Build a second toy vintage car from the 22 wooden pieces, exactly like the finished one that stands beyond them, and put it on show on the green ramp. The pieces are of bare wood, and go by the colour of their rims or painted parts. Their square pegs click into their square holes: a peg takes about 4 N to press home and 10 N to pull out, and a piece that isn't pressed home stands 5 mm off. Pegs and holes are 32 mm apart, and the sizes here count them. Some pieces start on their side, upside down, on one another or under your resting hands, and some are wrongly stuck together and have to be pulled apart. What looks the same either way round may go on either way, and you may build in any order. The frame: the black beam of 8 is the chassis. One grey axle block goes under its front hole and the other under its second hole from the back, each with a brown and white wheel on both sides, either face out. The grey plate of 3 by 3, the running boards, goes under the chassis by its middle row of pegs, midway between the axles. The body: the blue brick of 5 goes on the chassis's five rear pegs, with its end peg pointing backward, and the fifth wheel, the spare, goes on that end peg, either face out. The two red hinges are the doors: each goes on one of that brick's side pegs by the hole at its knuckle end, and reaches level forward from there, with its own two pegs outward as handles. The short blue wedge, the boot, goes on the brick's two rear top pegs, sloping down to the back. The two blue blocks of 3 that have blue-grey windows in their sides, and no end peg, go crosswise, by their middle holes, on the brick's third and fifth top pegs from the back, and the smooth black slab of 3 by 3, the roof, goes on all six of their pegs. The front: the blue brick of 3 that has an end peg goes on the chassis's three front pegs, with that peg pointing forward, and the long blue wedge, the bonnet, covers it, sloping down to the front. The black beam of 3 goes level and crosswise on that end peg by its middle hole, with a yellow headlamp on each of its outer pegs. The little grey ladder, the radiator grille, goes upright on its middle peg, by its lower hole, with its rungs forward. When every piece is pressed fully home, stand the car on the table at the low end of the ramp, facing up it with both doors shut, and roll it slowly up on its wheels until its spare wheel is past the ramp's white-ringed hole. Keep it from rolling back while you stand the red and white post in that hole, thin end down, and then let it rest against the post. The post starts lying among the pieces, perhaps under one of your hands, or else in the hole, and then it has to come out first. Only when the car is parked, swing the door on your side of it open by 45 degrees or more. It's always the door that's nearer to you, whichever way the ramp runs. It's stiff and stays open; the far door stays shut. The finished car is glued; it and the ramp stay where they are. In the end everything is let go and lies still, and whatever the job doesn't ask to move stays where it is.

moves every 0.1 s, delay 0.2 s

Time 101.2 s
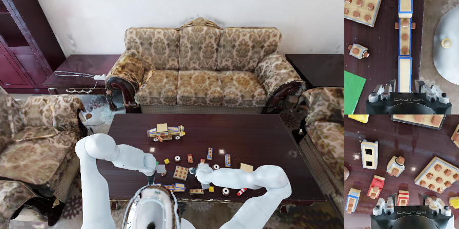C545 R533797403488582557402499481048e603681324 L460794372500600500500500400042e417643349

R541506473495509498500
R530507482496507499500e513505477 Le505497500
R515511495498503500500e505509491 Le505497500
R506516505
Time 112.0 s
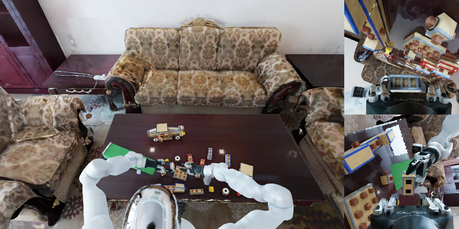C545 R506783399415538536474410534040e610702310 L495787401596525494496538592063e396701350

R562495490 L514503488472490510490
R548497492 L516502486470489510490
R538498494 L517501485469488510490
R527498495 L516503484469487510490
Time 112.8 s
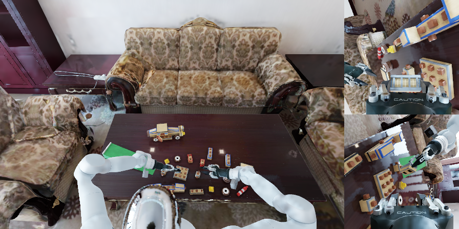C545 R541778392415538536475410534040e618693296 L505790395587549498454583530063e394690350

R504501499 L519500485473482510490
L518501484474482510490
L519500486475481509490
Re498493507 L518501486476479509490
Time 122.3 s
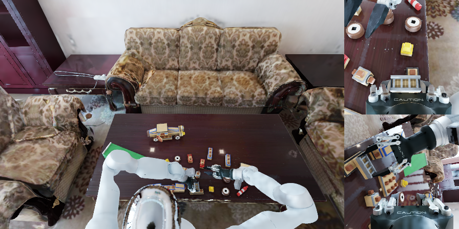C545 R545778391415539536474410534040e616682304 L536807373551586502502501400063e423694359

L497504499
L497504499
L497504499
L497504499
L497504499
L497504499
L497504499
L497504499
L498502500
L500500501
L499498499
L497497498
L497497498
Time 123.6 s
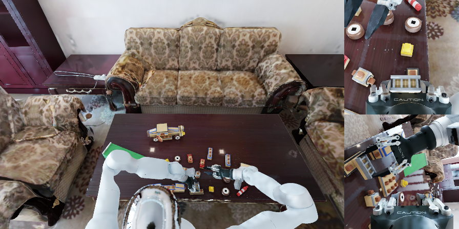C545 R545778391415539536474410534040e616682304 L537807373551586502502501400063e423694359

L499497500
L500497501
L500498501
L501498501
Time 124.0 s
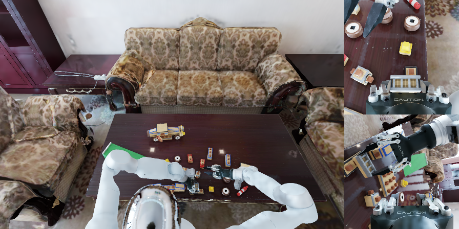C545 R545778391415539536474410534040e616682304 L536807373550586502502501400063e422694359

L501498501
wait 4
L500500500499500500490
L500501500
hold
L500501501
L500503500
L500504500
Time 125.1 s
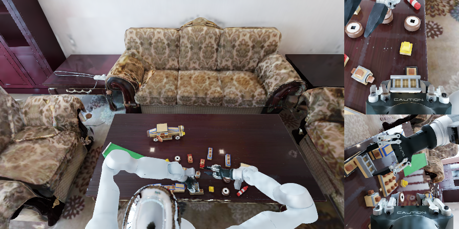C545 R545778391415539536474410534040e616682304 L536807373550586501502500400063e422693359

L500504499
L500504498
L500504498
L499503498
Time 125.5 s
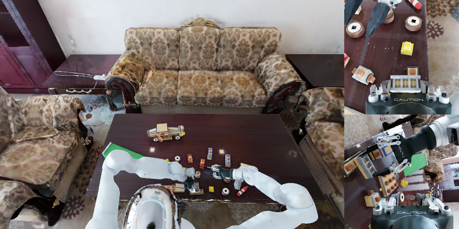C545 R545778391415539536474410534040e616682304 L536807373551586502502501400063e423694359

L499503498
L499503498
L499503498
L499503498
L499503498
L499503498
L499505498
L499506498
L500506500
L499508500
L497507499
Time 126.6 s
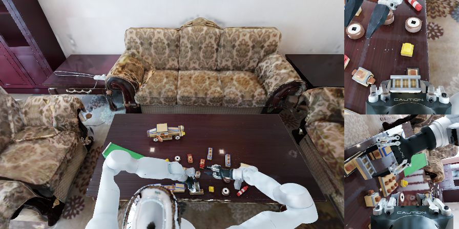C545 R545778391415539536474410534040e616682304 L537807374552586502502501400063e423694359

L495506498
L495505498
L495505497
L494505497
L494505497
L494505498
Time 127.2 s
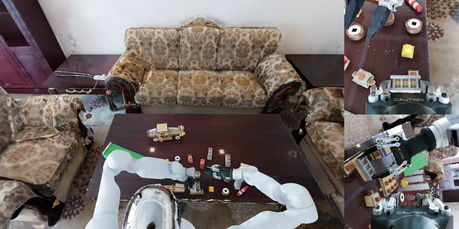C545 R545778391415539536474410534040e616682304 L537807374552585502502501400063e423694359

L494505498
L494507498
L494507498
L494507497
L494507497
L493508498
L493508498
L494507498
L494507498
L494507498
L494507497
L494507497
L494507496
L494507496
L493507496
L493507496
L492507496
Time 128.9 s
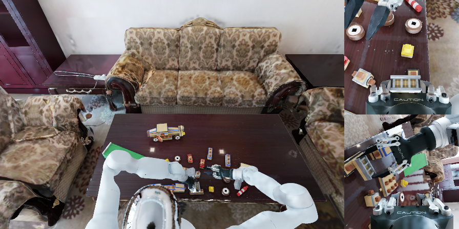C545 R545778391415539536474410534040e616682304 L537807374552585502502501400063e423694359

L492507497
L492507497
L492507498
L492508498
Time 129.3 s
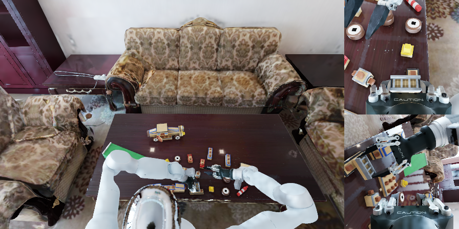C545 R545778391415539536474410534040e616682304 L537807373552585502502501400063e423694359

L493509499
L493509499
L493509499
L493508499
L494508499
L494507500
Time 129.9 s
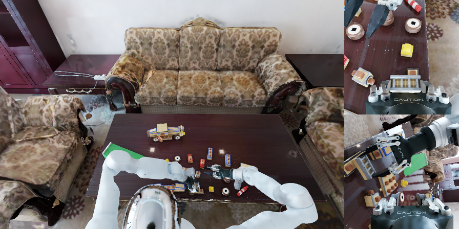C545 R545778391415539536474410534040e616682304 L537807373552585501502500400063e422694359

L494506500
L495505499
L495504499
L495504499
L495505499
L496506499
L496506498
L496506498
L495506497
L495505497
L495505497
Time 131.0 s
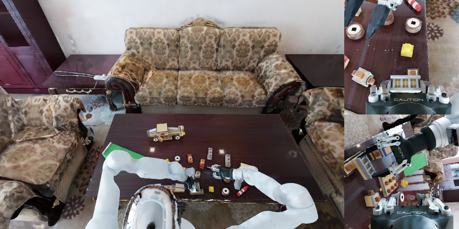C545 R545778391415539536474410534040e616682304 L537807373552585502502501400063e423694359

L494505497
L494504497
L494505497
L494505498
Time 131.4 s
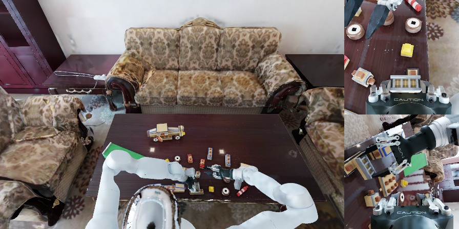C545 R545778391415539536474410534040e616682304 L537807373552585502502501400063e423694359

L494506499
L494507499
L494507499
L494507500
L494507500
L494508500
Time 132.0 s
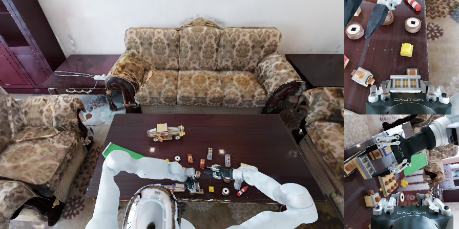C545 R545778391415539536474410534040e616682304 L537807373552585501502501400063e423694359

L495508500
L495507501
L495506500
L495504500
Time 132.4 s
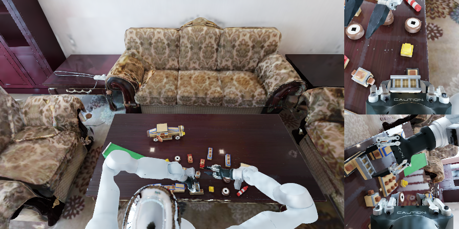C545 R545778391415539536474410534040e616682304 L537807373552585501502500400063e423694359

L495503500
L496504500
L497505499
L497506499
L497505498e498506499
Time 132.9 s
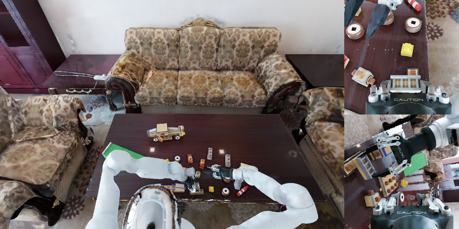C545 R545778391415539536474410534040e616682304 L537807373552586501502500400063e423694359

L496504498e497505499
L496504497
L495504497
L495506497
L495508497
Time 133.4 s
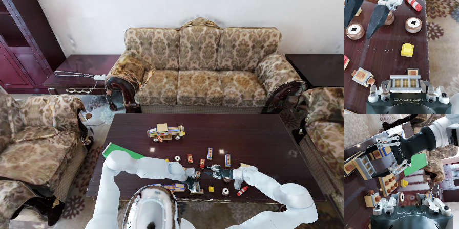C545 R545778391415539536474410534040e616682304 L537807374552586502502501400063e422695359

L495508497
L494506497
L494506497
L494506498
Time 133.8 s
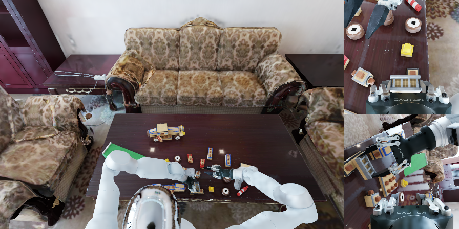C545 R545778391415539536474410534040e616682304 L537807373552585502502501400063e422695359

L494506498
L493506499
L493507499
L494507499
L494507499
L494508500
L495508500
L495507500
L495506500
L495506499
L496505499
L496505499
L496504499
L496504498
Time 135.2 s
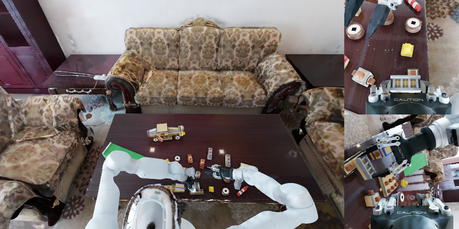C545 R545778391415539536474410534040e616682304 L537807374552585501502500400063e422695359

L496504498
L496504498
L496504497
L496504497
L495504497
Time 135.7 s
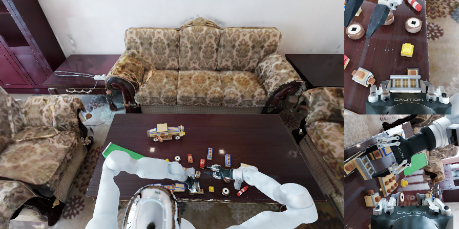C545 R545778391415539536474410534040e616682304 L537807374552586502502501400063e422695359

L495504497
L495506497
L495506498
L495506498
L494507498
L494507498
L494507499
L494507499
L494507499
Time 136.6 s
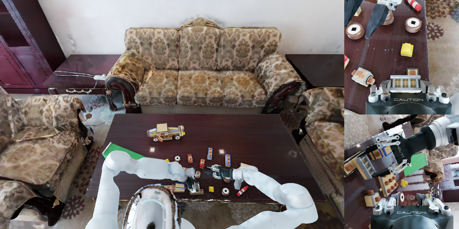C545 R545778391415539536474410534040e616682304 L537807373552585502502501400063e422695359

L495508500
L495508500
L495507500
L495506499
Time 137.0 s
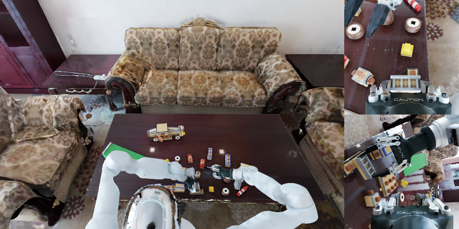C545 R545778391415539536474410534040e616682304 L537807373552585501502500400063e422695359

L495505499
L496505499
L496505499
L496504499
L496504498
L496504498
L496504498
L496504497
L496504497
L496505497
L495505497
